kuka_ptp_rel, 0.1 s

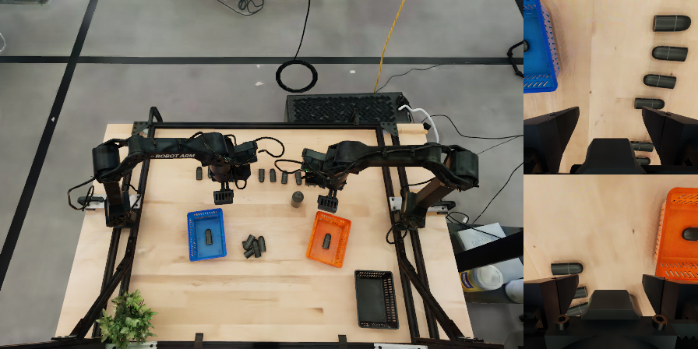R joints -15 91 62 -60 0 0, 73 -202 91, 0 0 -100, -96 27 0, 69. L joints 19 108 81 -64 -1 12, 96 131 91, 0 1 -100, 100 9 0, 69. Camera -292 8 1031, 41 0 -91, 0 -100 0

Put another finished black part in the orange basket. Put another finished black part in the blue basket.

R: PTP_REL {A1 -2.70, A2 1.22, A3 0.62, A4 0.57, A5 -0.02, A6 -2.70}
R: GRIP(70.5)
L: PTP_REL {A1 1.64, A2 1.79, A3 1.74, A4 0.23, A5 -0.01, A6 2.03}
L: GRIP(70.4)
